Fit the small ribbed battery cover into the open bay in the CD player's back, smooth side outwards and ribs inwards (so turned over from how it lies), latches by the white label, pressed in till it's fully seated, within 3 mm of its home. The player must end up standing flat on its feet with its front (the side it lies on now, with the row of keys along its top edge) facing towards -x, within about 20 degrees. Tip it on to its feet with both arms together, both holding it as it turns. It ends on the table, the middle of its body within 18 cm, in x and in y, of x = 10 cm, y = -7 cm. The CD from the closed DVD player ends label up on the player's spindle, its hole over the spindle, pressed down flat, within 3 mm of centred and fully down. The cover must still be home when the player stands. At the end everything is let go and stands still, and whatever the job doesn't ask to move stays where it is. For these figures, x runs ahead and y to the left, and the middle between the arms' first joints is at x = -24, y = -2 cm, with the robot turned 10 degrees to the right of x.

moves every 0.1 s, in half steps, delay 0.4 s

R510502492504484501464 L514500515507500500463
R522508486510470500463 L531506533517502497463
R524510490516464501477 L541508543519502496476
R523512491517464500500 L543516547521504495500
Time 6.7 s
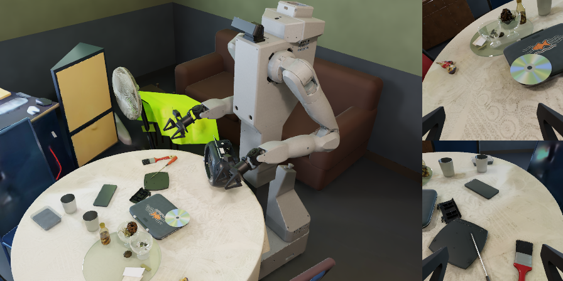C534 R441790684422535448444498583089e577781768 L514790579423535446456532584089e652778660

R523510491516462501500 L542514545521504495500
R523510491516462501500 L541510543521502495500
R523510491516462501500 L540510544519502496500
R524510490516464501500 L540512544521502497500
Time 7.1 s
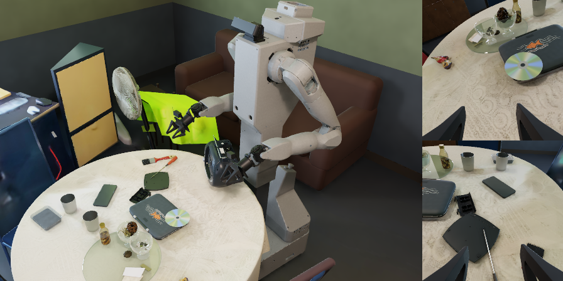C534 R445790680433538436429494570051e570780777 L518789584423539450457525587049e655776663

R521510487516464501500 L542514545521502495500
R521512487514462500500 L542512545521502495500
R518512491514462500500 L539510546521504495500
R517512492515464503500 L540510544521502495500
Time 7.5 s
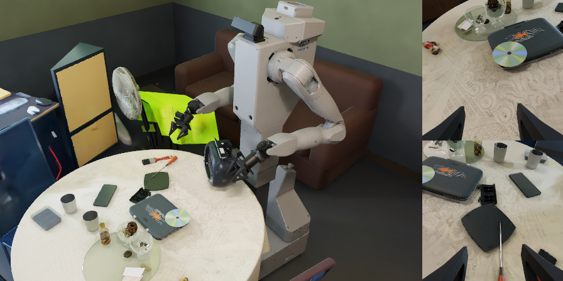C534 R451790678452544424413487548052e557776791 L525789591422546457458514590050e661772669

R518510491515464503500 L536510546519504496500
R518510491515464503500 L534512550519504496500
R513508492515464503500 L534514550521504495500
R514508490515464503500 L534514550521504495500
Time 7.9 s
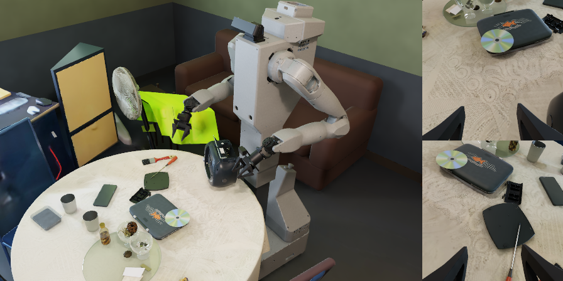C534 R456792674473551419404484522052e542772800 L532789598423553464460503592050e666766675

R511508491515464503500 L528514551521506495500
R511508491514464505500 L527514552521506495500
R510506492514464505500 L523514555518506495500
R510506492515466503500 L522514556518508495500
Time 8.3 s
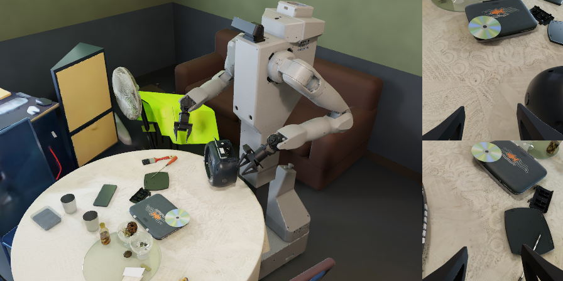C534 R462793671495559419402484494052e526767804 L538790606423558473462492592050e671761680

R507504490514466505500 L521516558521508495500
R505504489512466503500 L518516558521508495500
R508504488512466503500 L513518560518510495500
R506504487512466503500 L511518561518510495500
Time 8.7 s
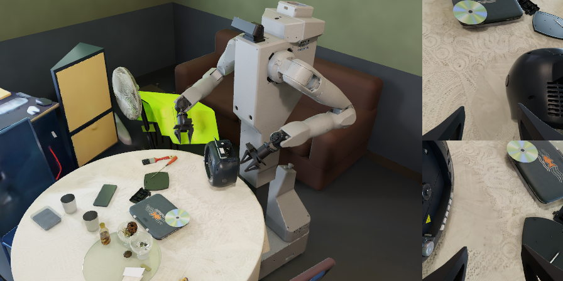C534 R468794668516566426407485466052e510763804 L542792615423562483465482592050e675756683

R506504487512464503500 L510518560518510495500
R505502486512466503500 L510520560518510495500
R506502485512466503500 L507520561516512494500
R510502482511466502500 L506520562516512494500
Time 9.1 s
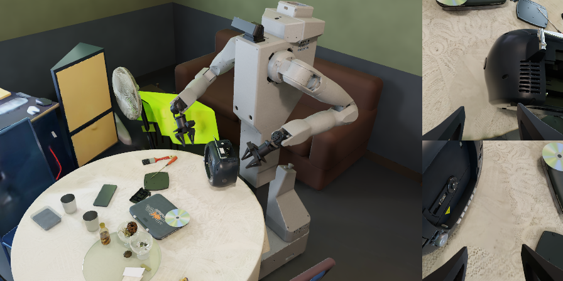C534 R473795665534572439419488442052e497761798 L544794625424565495469472591050e677753685

R512502479511466502500 L504522561516512494500e518492471
R512502482511466502500 L504522561516512494500e519494465
R512500479511466502500 L505522559515514493500
R514502480511466502500e446484441 L503522556515512496500
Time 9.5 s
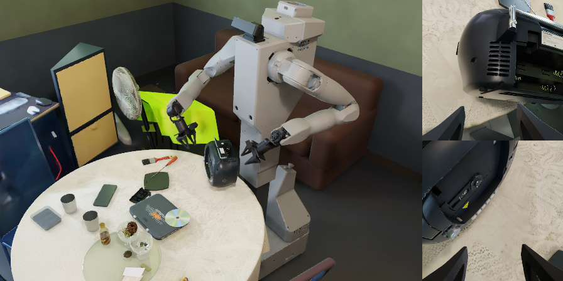C534 R477797663547577457438494422052e487761789 L544796636425566506475463589050e679751685

R515502479511464502500e440476442 L500520556515512496500
R511502483513462502500e441474438 L500522556515512496500e511504459
R507500483513460502500e445476431 L498524549513510495500e511506449
R511498476512460501500e450478425 L501528542511510495500
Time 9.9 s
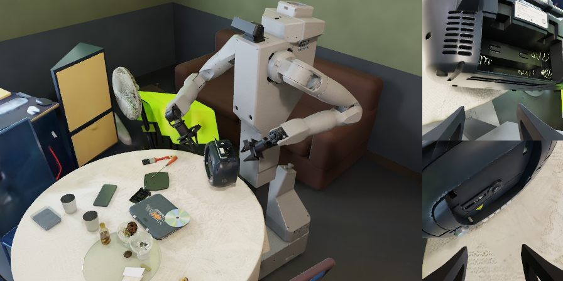C534 R482798661555581477460501408052e480761777 L544799647428567519480454587050e681750681

R516498477512460501500 L497528537509510497500
R514498476511462502500 L496528538509508497500e499512458
R521512476509466501500e459470429 L492530529507506497500e500514447
R526522484512470501500e452458436 L497532508502506497500
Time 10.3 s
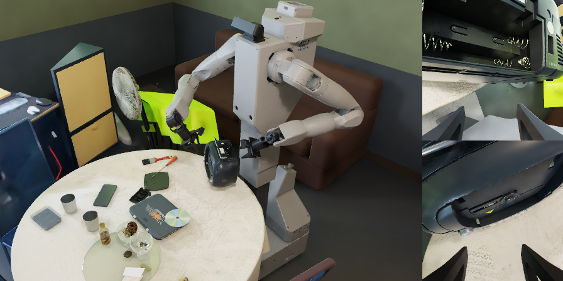C534 R486799659557582499485510402052e471758766 L542802657431565530485446583050e682752675

R511516491509480501500e458458455 L499526497
R498514492503490502500e469466474 L501518503
R500516493 L501514506e507500447
R500518500 L502514508e511500435
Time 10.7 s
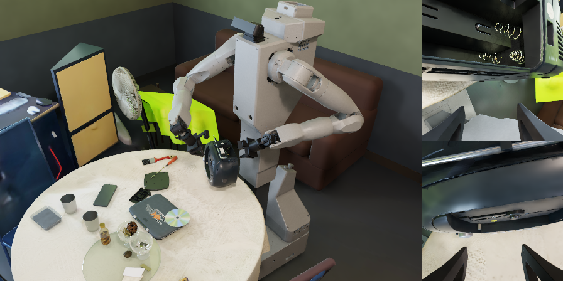C534 R492801655554581521511518402052e464755753 L540807663432564537488441580050e681755669

R504522505e481476499 L507514505
R507522505e473466496 L507516497
R498514503 L504514505e504498455
R487508498 L504512508e506496441
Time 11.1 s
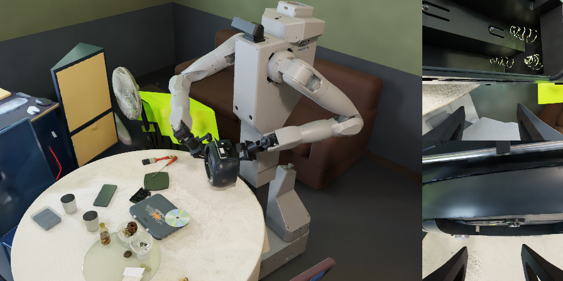C534 R494803654552581527518520404052e459749747 L538809663432564537487441580050e680757665

R494514501e481472496 L507512505
R501514506e476464493 L508514496
R489504505 L507508505e503496471
R482496495 L507506507e505494472
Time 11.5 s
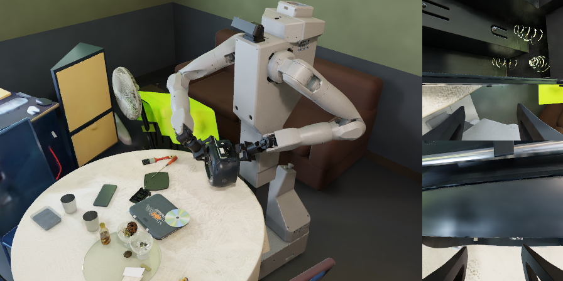C534 R497807655552581528520521404052e456746746 L537811663432564537488441580050e680757657

R488500499 L508506506
R495504504 L509508501
R497506505 L507504505
R497504505 L504502505
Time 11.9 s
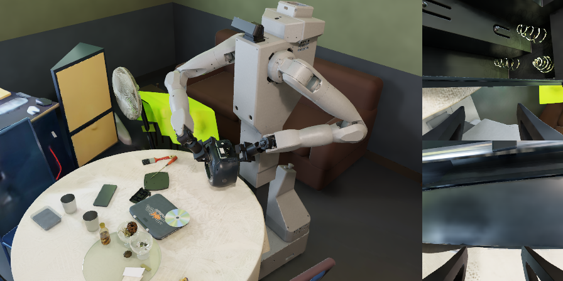C534 R497809655552581528520521404052e453742745 L537811663432564537488441580050e681757651

R499504502 L502502504
R500502500
hold
hold
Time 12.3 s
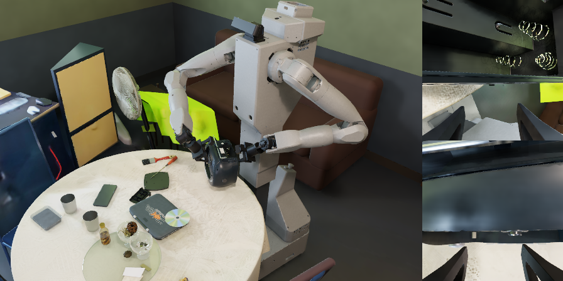C534 R496808655552581527519521404052e453741745 L538812662433565537488442581050e681757648

hold
hold
R511500502 L491500499
R518500505500498500500 L481498496
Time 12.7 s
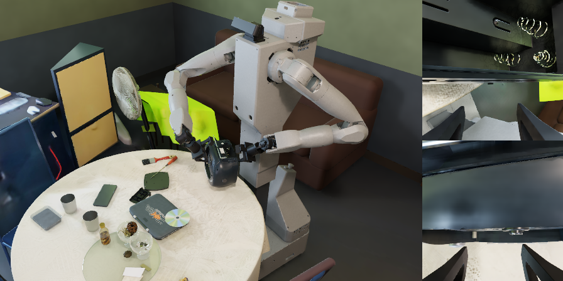C534 R496809655552581527518521404052e453741745 L538812663433565537488442580050e681757648

R523500506e489484495 L477498494e483516464
R519498504e487480494 L476494493e484512453
R509494501 L483496493
R507496500 L487500487
R511500502 L487498494e491504467
R513500502 L487496494499498502500e491502460
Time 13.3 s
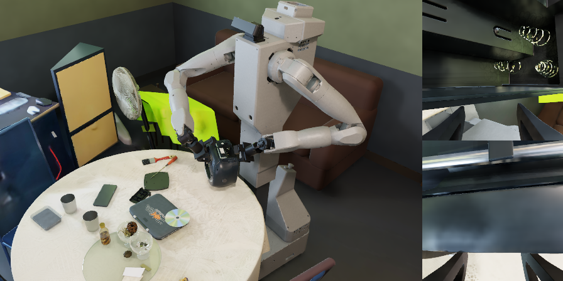C534 R499809656552581527519520404052e453741745 L535812663434564538488441579050e679759646

R517498504499498497500 L487492491498500506500
R518498505e496494495 L487492484497498505500
R523498506502498494500e496496495 L484488484498496506500
R527496506503498492500 L480486484497494508500e494500474
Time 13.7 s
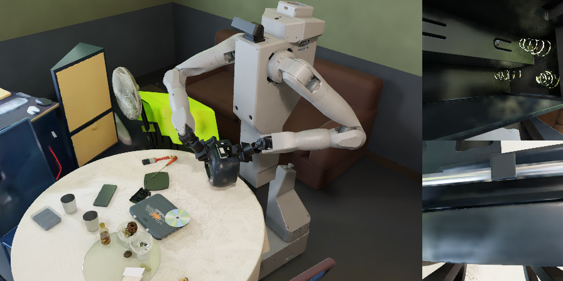C534 R500809656552581527519520404052e452739744 L533812663434565538487441580050e677760640

R536496508502496489500 L475482480496494509500e493502471
R543494508502496489500 L469476474495494511500
R550492508503496488500 L464470471495492514500
R558490511503496485500 L457464471496490517500
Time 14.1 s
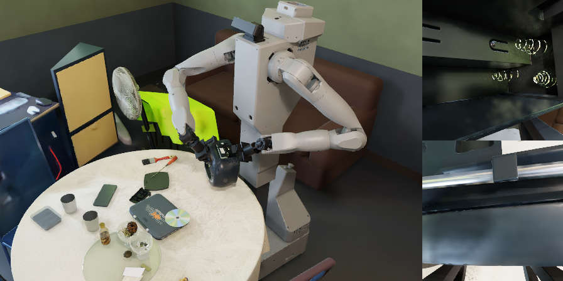C534 R500809656552581527518520404052e451738744 L533812663434564539489440580050e677760636

R564484510504494483500 L454456468496488519500
R570478511504494481500 L448446467497486522500
R570470511504498481500 L447440464497492522500e484510481
R570464511504502481500 L445432460498496521500e479510466
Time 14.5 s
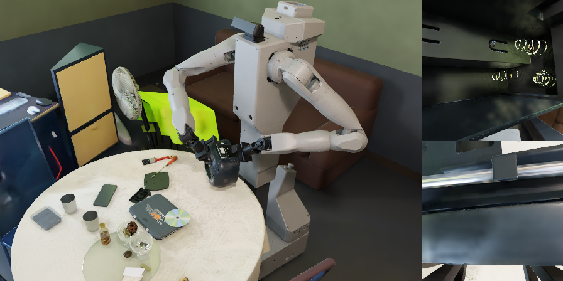C534 R501809656552581527519520404052e451739744 L533812663434564539489441580050e676759633

R567464512504510481500 L443434456498504521500
R565468511504514481500 L441438452497508522500
R565472511505522479500 L438442448497516525500
R565472508502526479500 L440444447500522524500e447500393
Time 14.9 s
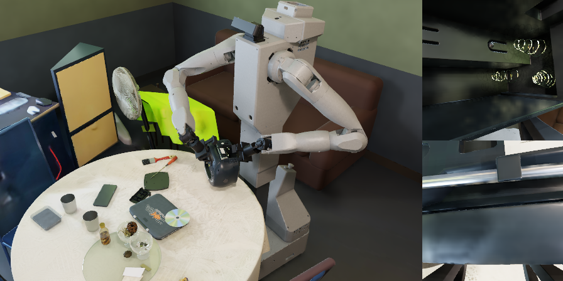C534 R501808656552581526518520404052e451739745 L534811663434564539490441580050e676759631

R567472505500528478500 L437444447500524524500e439494383
R567472502500528478500 L436444449499526523500
R568472500499528480500 L432444454500526524500
R567472497496526481500 L431444460503526524500
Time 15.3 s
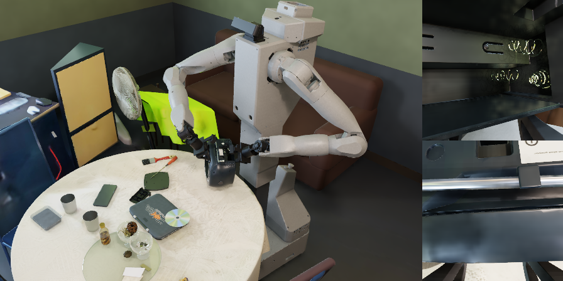C534 R499806657555581519504521402052e451738750 L533810659441564549502440580050e671759619

R568470493496526481500 L430444464503526524500e421488407
R569468491496526481500 L429446469503528524500e418484407
R569468487495526482500 L431444470506534523500e411482410
R569466484494526481500 L430444471507540524500e401486415
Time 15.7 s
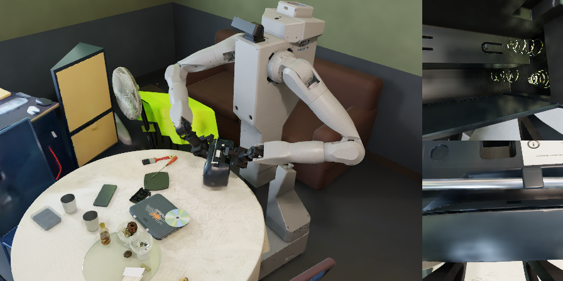C534 R499806658559581506481521404052e453738759 L532809652454564562521440577051e662756600

R570466480491526482500 L427446472509544523500e391488418
R569466477491526482500 L427446472510548521500e382488421
R570466475490524483500 L428446475511554520500e372488425
R568464471490524483500 L427448476511558520500e363488428
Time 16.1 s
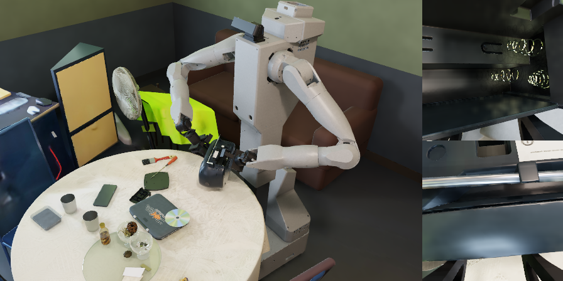C534 R498805658558581492459521411053e455738768 L530809647466564569534440572051e652753587

R567464469489524485500 L425448478512562518500e353490431
R500500500500500500500 L500500500500500500500
R500500500500500500500 L500500500500500500500
R498494489497506501500 L490490493
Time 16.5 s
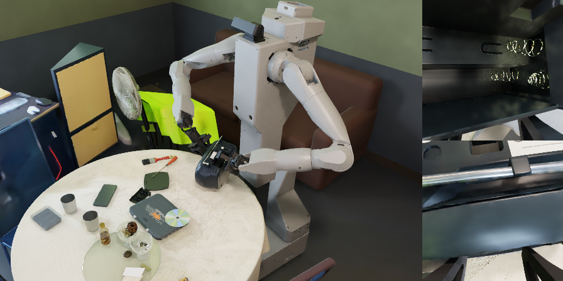C534 R498805658555581478440520423053e458739775 L528809641478565573545440566051e644751579

R511490488496504499500 L498496496
R512494496 L497496501
R506494495 L497496501
R503496495
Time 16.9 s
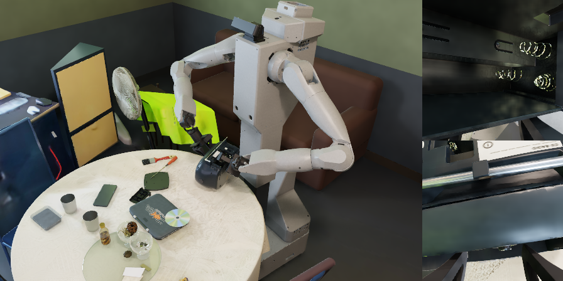C534 R500804657555579474435521427053e459739777 L531811640481566573544439566051e643749577

R505496496
R506498499
R503498499
hold
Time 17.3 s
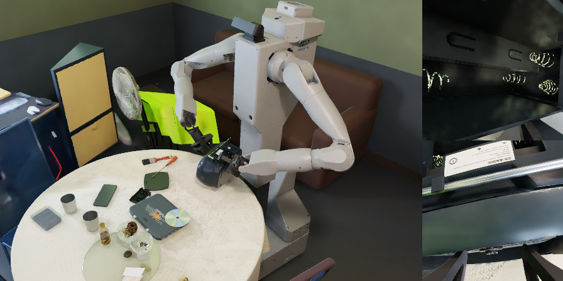C534 R501804656555579472434520428053e460740777 L530811640481566573545439566051e643749577

hold
R503502507500496500500 L503502499492498512500
R505506511500494500500 L507504500485498521500
R504508512502494501500 L516504501482498526500
R501512516501494503500 L522508503481500524500
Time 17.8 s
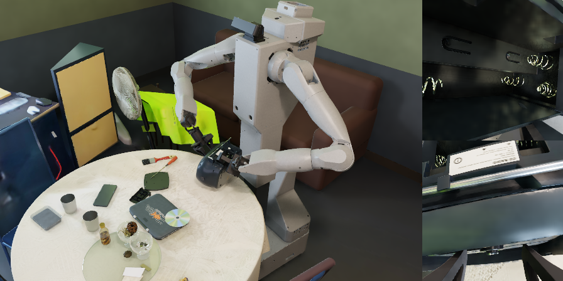C534 R501803655555579472434520427053e460740777 L530811640481566573545440566051e644748577

R502514518502492501500 L525510503481498524500e534462492
R502514518502492501500 L522508500481498524500e532462493
R501514520503494502500 L523510499482498519500
R501516520503494502500 L522508503485498519500
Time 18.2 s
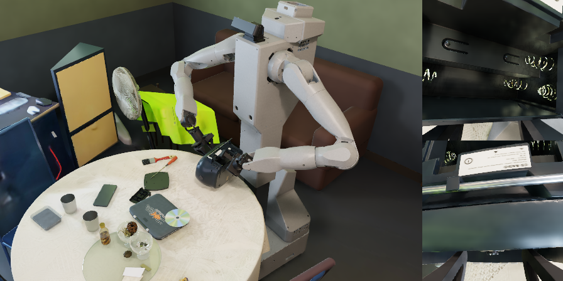C534 R502803656556579473437519425053e459740777 L529810639468568566552455572051e648745576

R497512515 L517506504488500514500
R498512513502496501500 L518506505488500514500
R499514516502496501500 L515506503486498517500
R500512514503496502500 L515504506491500513500
